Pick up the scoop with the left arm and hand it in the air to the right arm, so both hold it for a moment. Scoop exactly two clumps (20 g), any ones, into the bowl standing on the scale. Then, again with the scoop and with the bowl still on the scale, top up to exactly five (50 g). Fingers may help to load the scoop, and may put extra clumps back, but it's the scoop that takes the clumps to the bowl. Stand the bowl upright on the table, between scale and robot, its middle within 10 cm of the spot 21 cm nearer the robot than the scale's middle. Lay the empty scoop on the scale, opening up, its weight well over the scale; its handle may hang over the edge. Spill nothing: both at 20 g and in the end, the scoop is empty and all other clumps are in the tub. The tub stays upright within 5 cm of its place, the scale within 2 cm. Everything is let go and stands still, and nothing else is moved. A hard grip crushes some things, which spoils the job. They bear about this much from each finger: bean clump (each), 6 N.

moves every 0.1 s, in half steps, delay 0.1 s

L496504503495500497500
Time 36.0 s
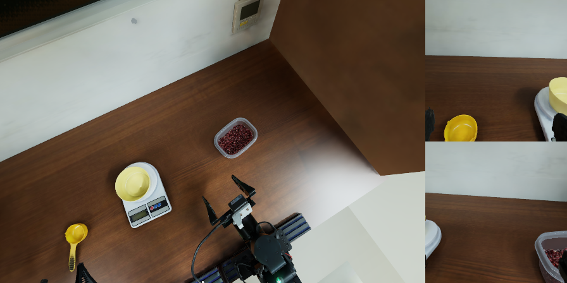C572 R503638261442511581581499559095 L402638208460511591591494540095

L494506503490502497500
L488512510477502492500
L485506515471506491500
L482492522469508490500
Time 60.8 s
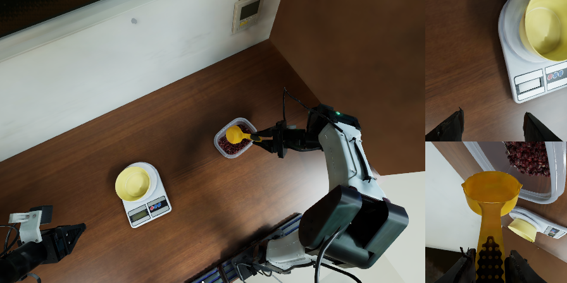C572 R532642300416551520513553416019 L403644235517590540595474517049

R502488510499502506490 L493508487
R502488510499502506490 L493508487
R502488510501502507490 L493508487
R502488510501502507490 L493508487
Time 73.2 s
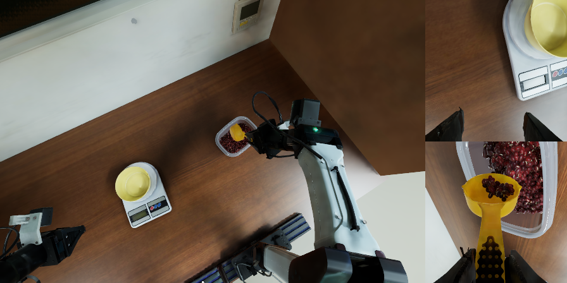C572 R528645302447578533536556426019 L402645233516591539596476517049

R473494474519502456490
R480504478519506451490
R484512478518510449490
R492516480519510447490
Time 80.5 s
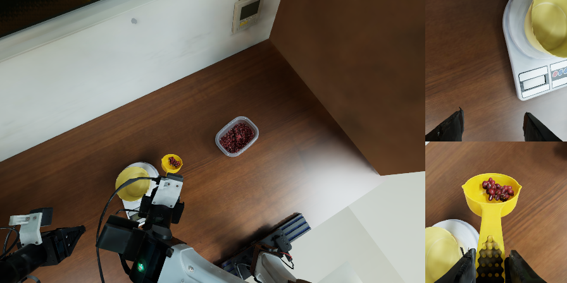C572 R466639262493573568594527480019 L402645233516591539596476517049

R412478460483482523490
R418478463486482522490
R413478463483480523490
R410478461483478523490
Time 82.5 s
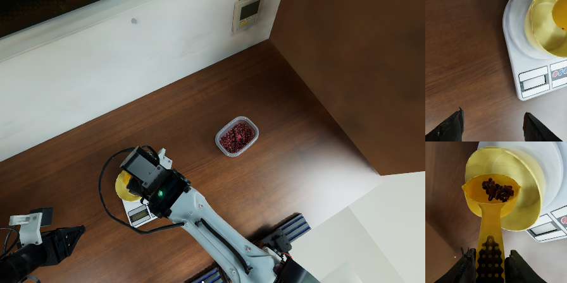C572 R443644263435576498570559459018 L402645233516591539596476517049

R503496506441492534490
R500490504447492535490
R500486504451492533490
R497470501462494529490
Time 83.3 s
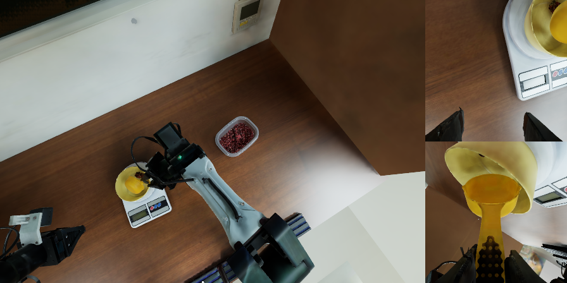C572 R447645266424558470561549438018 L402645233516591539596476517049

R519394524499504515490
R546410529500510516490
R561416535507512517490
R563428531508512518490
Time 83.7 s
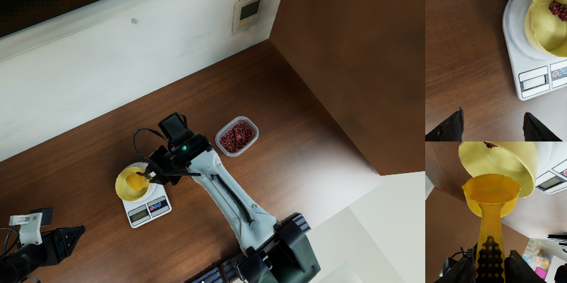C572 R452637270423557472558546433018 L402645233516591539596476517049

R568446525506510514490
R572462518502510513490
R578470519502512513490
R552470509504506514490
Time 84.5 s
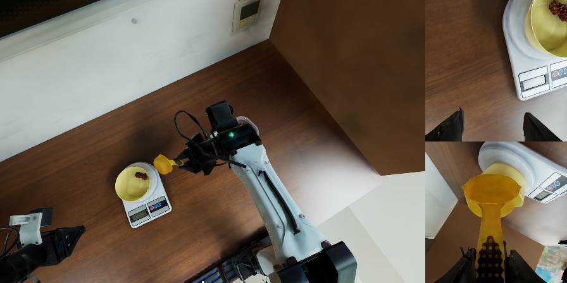C572 R476634279419558487546546424018 L402645233516591539596476517049

R548468512507508513490
R559470513505510512490
R575470522505514512490
R577470525508514511490
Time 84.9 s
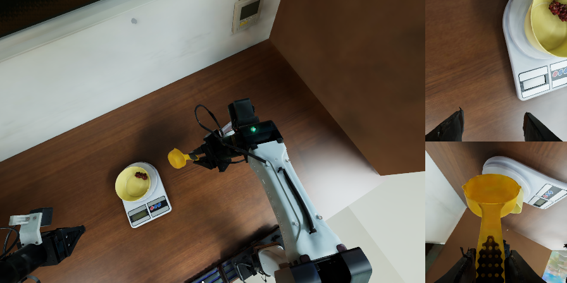C572 R487634283419558493540545420018 L402645233516591539596476517049

R574468526512514511490
R572466531512514511490
R573466534512514511490
R574464539513514509490
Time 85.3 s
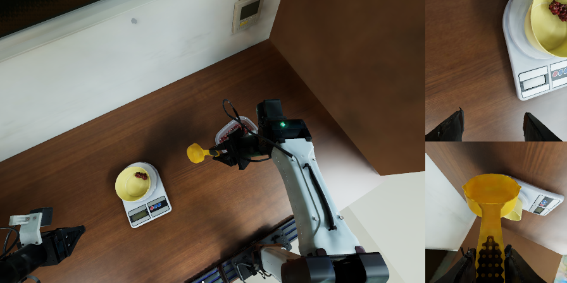C572 R499634285419559500533544416018 L402645233516591539596476517049

R573468546515514510490
R574476548513514509490
R575482547513516509490
R569484546513514509490
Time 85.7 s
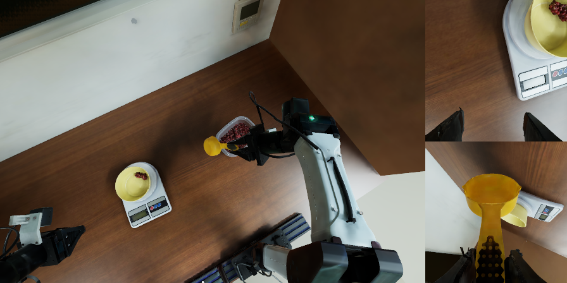C572 R514633290420559509523545414018 L402645233516591539596476517049

R558492540513512509490
R546498538513510509490
R539498534512508511490
R531496532512506511490
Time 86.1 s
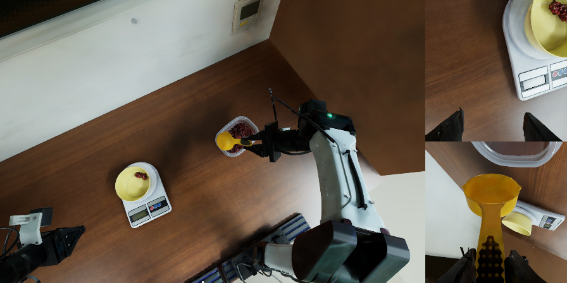C572 R524636294420558515517546413018 L402645233516591539596476517049

R524492531512506511490
R518488530514506512490
R514486530514504512490
R511488526512504511490
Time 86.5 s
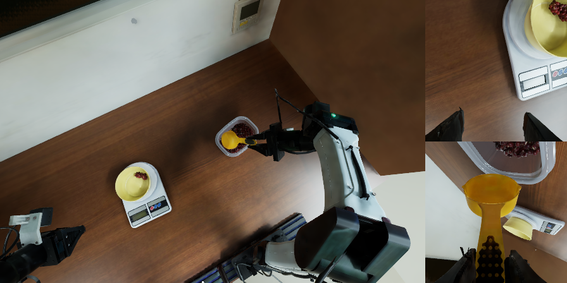C572 R528640296420558516516546413018 L402645233516591539596476517049

R509490525512504511490
R509490525512504511490
R509492521511504513490
R506490519509504514490
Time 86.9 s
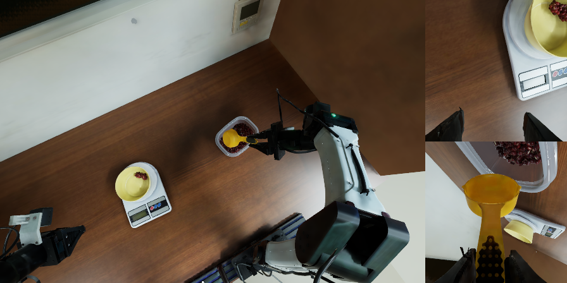C572 R529641297420557518515548414018 L402645233516591539596476517049

R503484515508504511490
R501482514508504511490
R501482514508504511490
R500482513508504511490
R501482512507504513490
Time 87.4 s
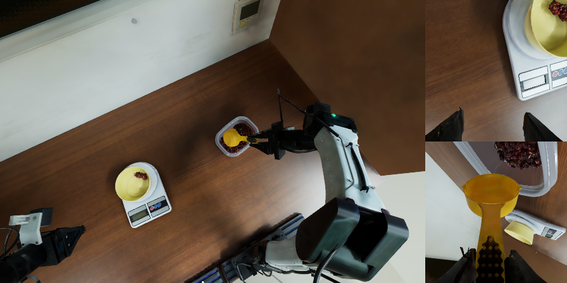C572 R530642298420557518515549414018 L402645233516591539596476517049

R501482512507504513490
R501482512505504512490
R501482512505504512490
R501482512505504512490
R501482512506504510490
R501482512506504510490
R501482512506504510490
R501482512505504512490
R501482512505504512490
R501482512505504512490
R501482512506504510490
R501482512506504510490
R501482512506504510490
R501482512505504512490
R501482512505504512490
R501482512506504510490
R501482512506504510490
R501482512505504512490
R501482512505504512490
R507494513504502514490
R514506516505500516490
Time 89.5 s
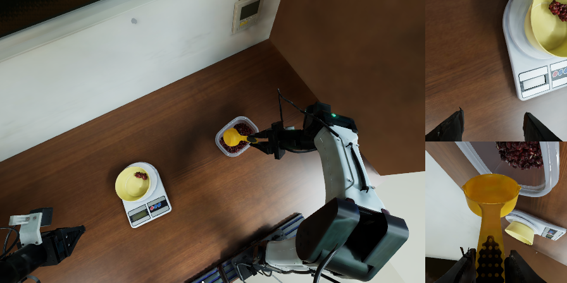C572 R530642298419556518515549414018 L402645233516591539596476517049

R525528520503498520490
R533538527506496523490
R534534534512496520490
R533528540517498516490
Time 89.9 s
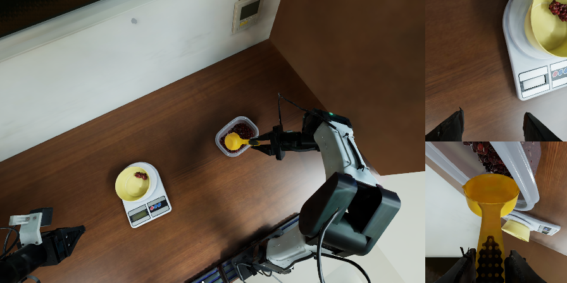C572 R533651298415552513514544411018 L402645233516591539596476517049

R532520542517500511490
R536522539511502508490
R537524540510504507490
R538524539509504505490
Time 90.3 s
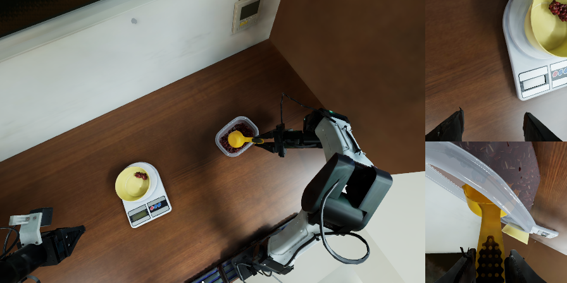C572 R537657302413548512513547413018 L402645233516591539596476517049

R535514537511502501490
R538510536513500493490
R537508533515498485490
R537506529516498479490
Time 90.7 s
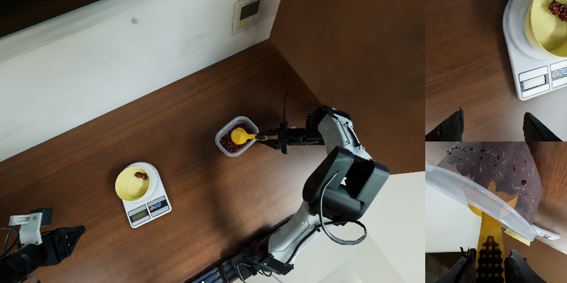C572 R541659306412546514512548413018 L402645233516591539596476517049

R531504523520498470490
R526500519524498459490
R515494510527498449490
R508494498522498446490
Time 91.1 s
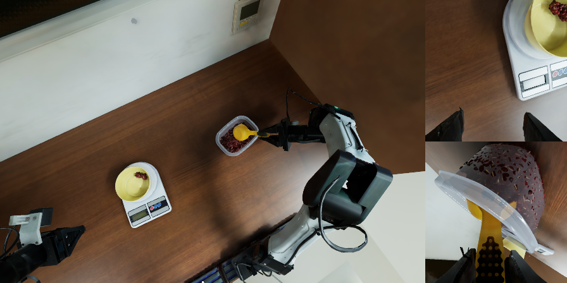C572 R543659308416552518517555418019 L402645233516591539596476517049

R506498492518500444490
R508502489516504445490
R509506487515506442490
R511510488513508441490
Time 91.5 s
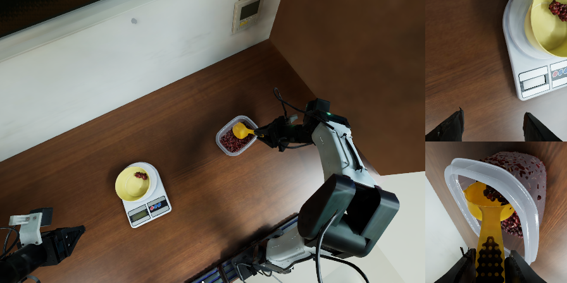C572 R539656308430567525535562430019 L402645233516591539596476517049

R512514486513510441490
R513516484515510442490
R514516482518512441490
R515514481519514440490
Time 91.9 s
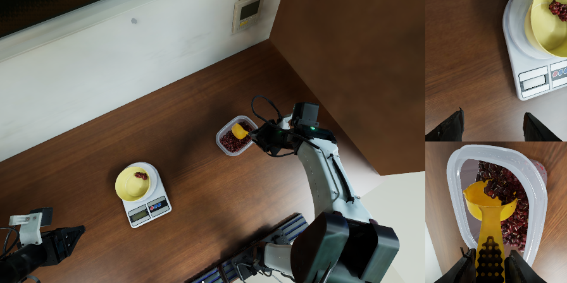C572 R533656305449578535553561441019 L402645233516591539596476517049

R517516482520518441490
R518518480519518442490
R518520478518520444490
R520518479520520445490
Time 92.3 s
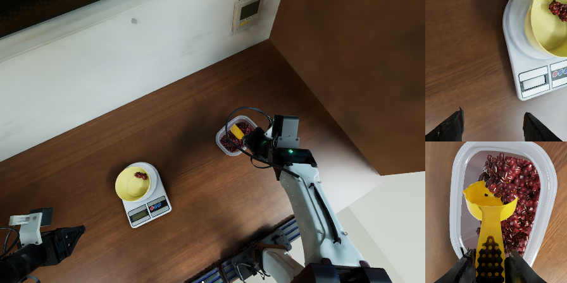C572 R528656302469582549567555451019 L402645233516591539596476517049

R522510480517520450490
R521500482514522457490
R518488483513520462490
R513478484516516466490
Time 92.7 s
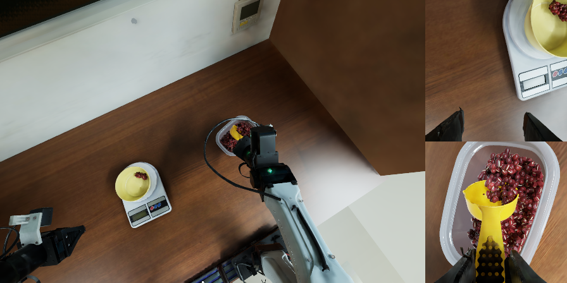C572 R525657299487581558578544456018 L402645233516591539596476517049

R507476483523512465490
R500476484530508464490
R493480483534502461490
R492480485536500462490
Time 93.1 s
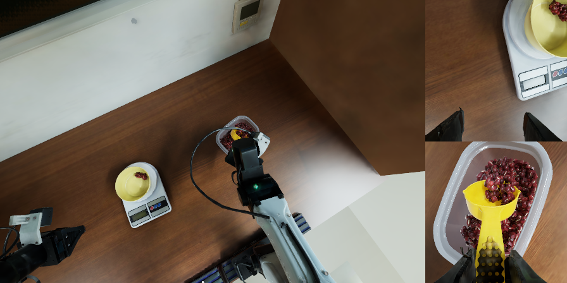C572 R522657295501575566585534460018 L402645233516591539596476517049

R502480492527502471490
R505480491524502472490
R500478496528500474490
R497480494527496476490
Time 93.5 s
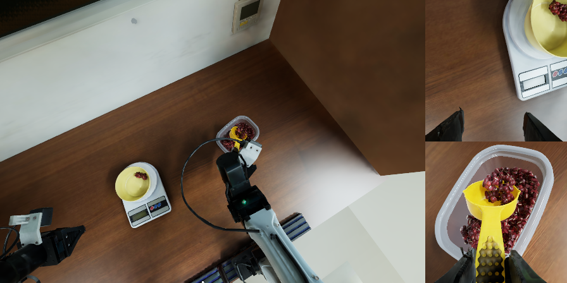C572 R519657293510564576591525466018 L402645233516591539596476517049

R505484496517500482490
R505482496517500482490
R496480498522498480490
R494484494523496478490
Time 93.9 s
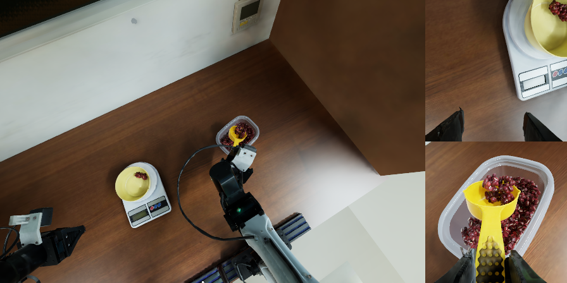C572 R518656291514555582594519471018 L402645233516591539596476517049

R499490493518496478490
R504496493514498478490
R506498497507500483490
R507496499504502488490
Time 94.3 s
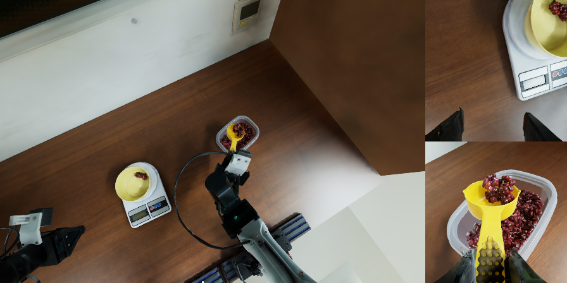C572 R517655290516546588596513476018 L402645233516591539596476517049

R504494502503502495490
R501494503
R501494503
R498494504
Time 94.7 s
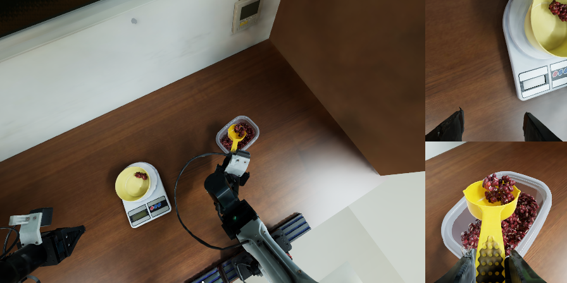C572 R517655290518545588597509476018 L402645233516591539596476517049

R498494504
R498494504
R498494504
R498494504
R498494504
R498494504
R498494504
R498494504
R499496502
R499496502
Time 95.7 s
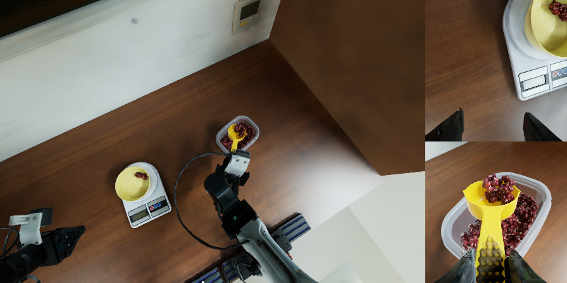C572 R517655290518544588597509476018 L402645233516591539596476517049

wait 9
R499496502499502506490
R498492504496502512490
R497486505490504522490
R491472513489506537490
R487458520491510552490
R484458521490512558490
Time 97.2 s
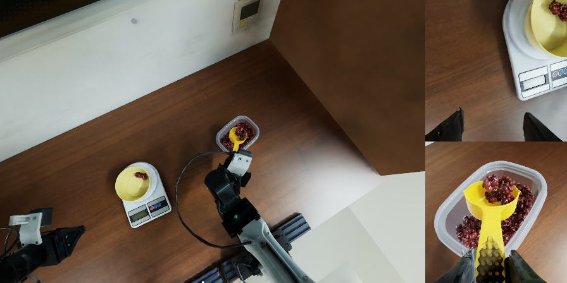C572 R519656289518553583595511472018 L402645233516591539596476517049

R484462521488512561490
R485464519485510562490
R487466520484510564490
R485464519484510564490
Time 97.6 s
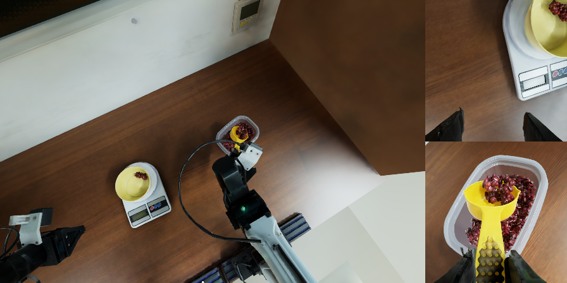C572 R520652291511564576588530462018 L402645233516591539596476517049

R485466519485508562490
R486468518483508561490
R488476514482504559490
R487484511481502558490
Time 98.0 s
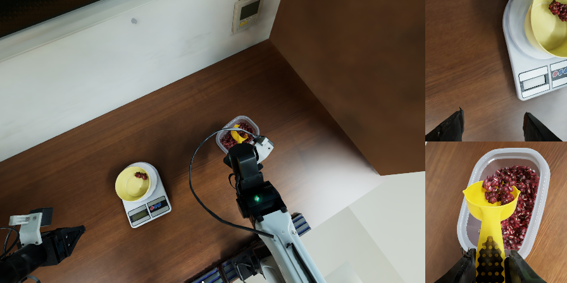C572 R522649294499572569574547452018 L402645233516591539596476517049

R485492508482498551490
R484492505485496546490
R483488507489496537490
R486484509492496532490
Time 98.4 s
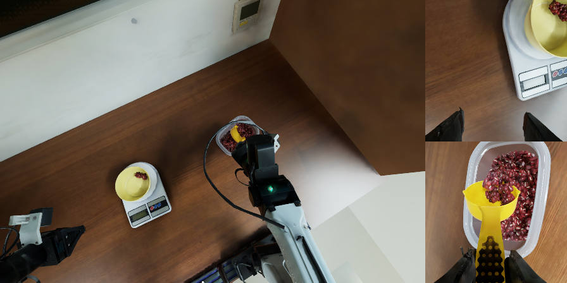C572 R523649295487576563563556445018 L402645233516591539596476517049

R489482508492496528490
R492484507493496526490
R494482508494496524490
R495484509494496524490
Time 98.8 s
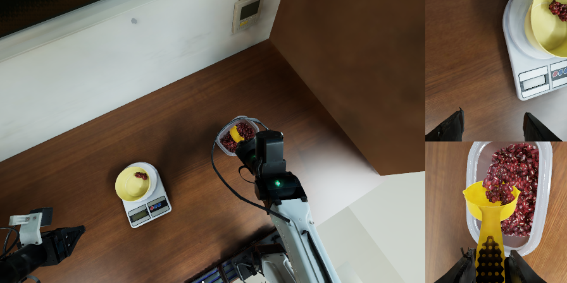C572 R524649295479578560556559443018 L402645233516591539596476517049

R495482509494496524490
R495482509494496524490
R495482509494496524490
R495482509494496524490
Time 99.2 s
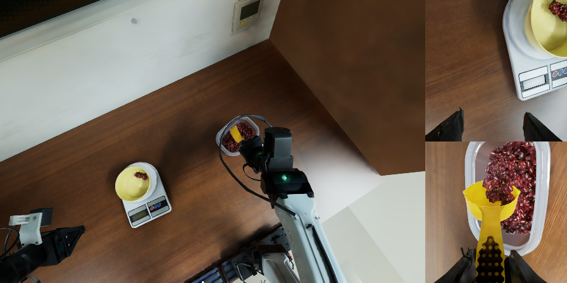C572 R525649296473578557551561440018 L402645233516591539596476517049

R495482509494496524490
R495482509497496523490
R494484506498494521490
R491484504497494519490
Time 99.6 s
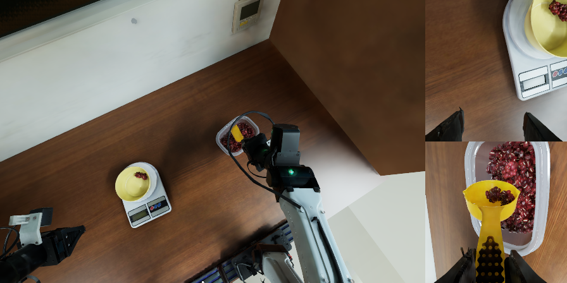C572 R527648297468577555546563437018 L402645233516591539596476517049

R489484503497494514490
R491484504501494512490
R491486504502496510490
R494486503500496509490
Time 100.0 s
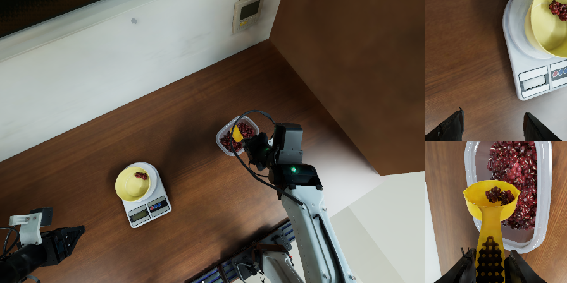C572 R526648297465577553544564437018 L402645233516591539596476517049

R494488503501496507490
R494486503501496507490
R494486503501496507490
R494488503501496507490
R494488503501496507490
R494488503501496507490
R494488503501496507490
R494488503501496507490
R494488503501498507490
R495492502502498505490
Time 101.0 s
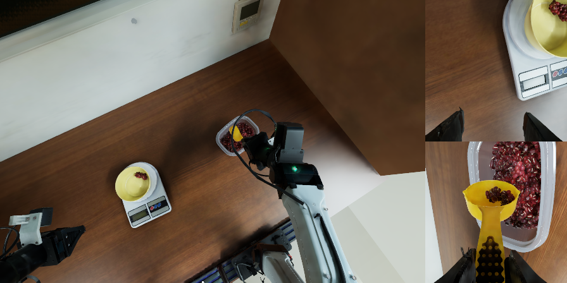C572 R526647298463576553544565438018 L402645233516591539596476517049

R497496501
hold
hold
hold
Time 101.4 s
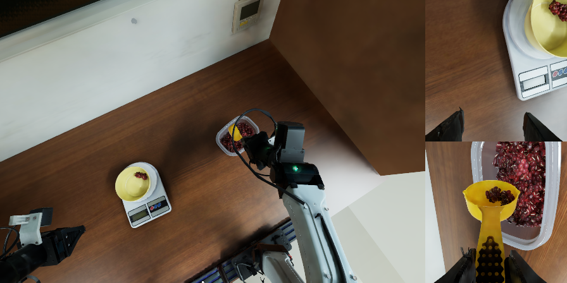C572 R526647298462576553543565438018 L402645233516591539596476517049

R505498503496500507490
R509498505492500511490
R519498510484500521490
R526496516480498530490
R529496522478498538490
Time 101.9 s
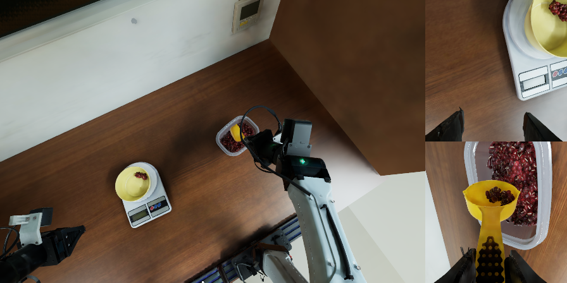C572 R529647299458577548537563432018 L402645233516591539596476517049

R528494524477496542490
R523494521480494546490
R518496521482492547490
R506498514485490546490
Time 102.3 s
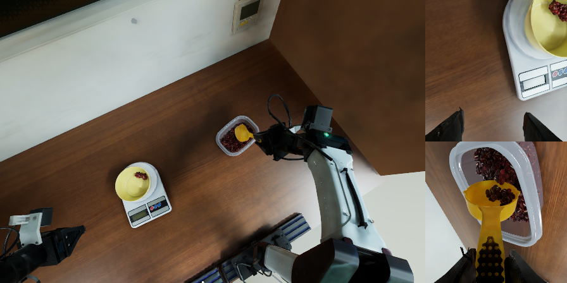C572 R537648302442574535523556420018 L402645233516591539596476517049

R495500509486488547490
R486504504490488544490
R485508503494488542490
R490512506497492530490
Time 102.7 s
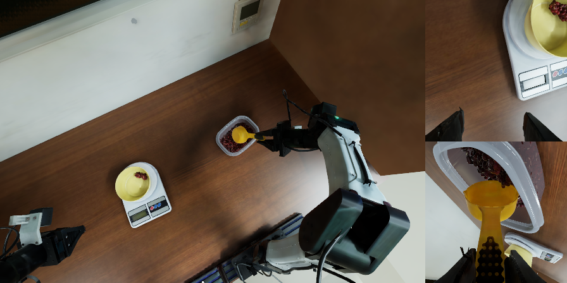C572 R538650303425562523514549414018 L402645233516591539596476517049

R497518510502494522490
R510522515503496515490
R517528518501498512490
R524534519501500507490
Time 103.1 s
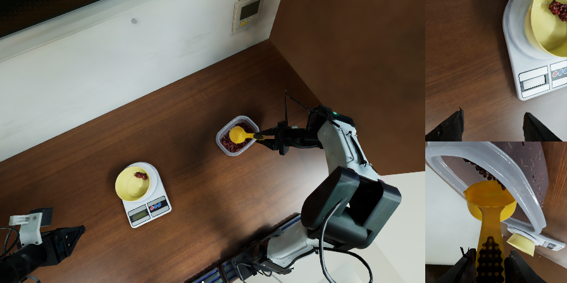C572 R538654305418554520511549414018 L402645233516591539596476517049

R526540519
R529536513500498496490
R532534512501496489490
R529522509503496481490
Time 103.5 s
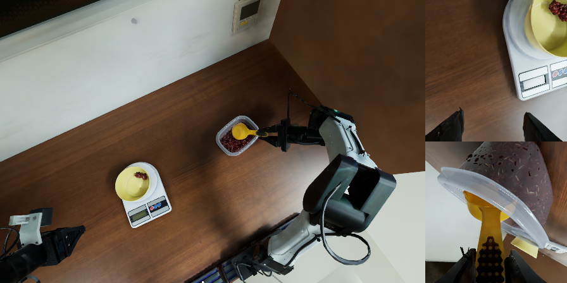C572 R542657309416551522509551415018 L402645233516591539596476517049

R529516509507496474490
R523510503509496466490
R517504498513496459490
R506500489515496447490
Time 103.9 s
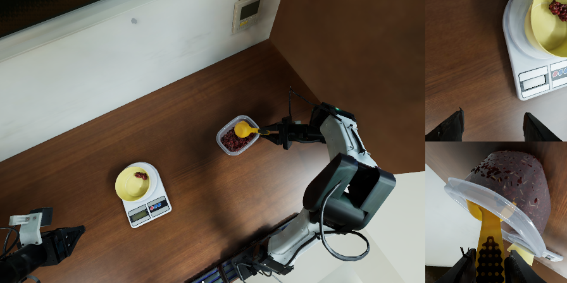C572 R544658311420555524514555418018 L402645233516591539596476517049

R497502480515498442490
R494506474512500443490
R493510471509504444490
R493516471509504444490
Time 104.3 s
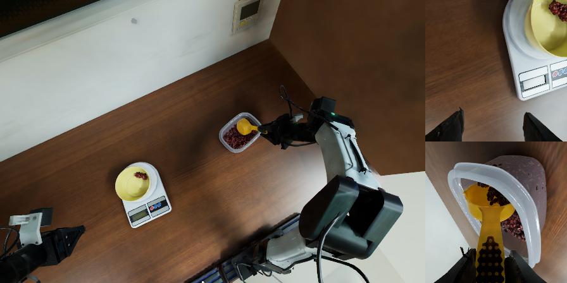C572 R542656311435569531531562428018 L402645233516591539596476517049

R496518473510506442490
R499522472512508443490
R500522470513510441490
R499522468515512442490
